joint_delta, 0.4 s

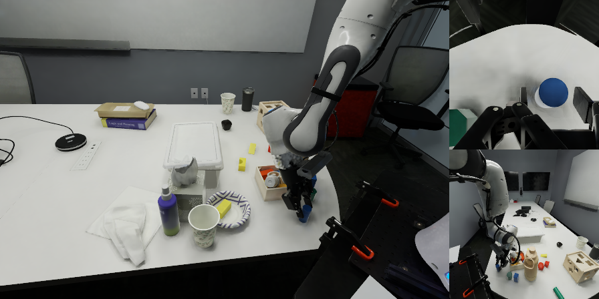R joints -27 45 18 -132 -30 140 18, 309 -22 43, -53 0 -85, 1 100 -1, 55. Camera 178 515 605, 56 -60 -57, -71 -71 4

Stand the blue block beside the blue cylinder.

R351269562316623623518499
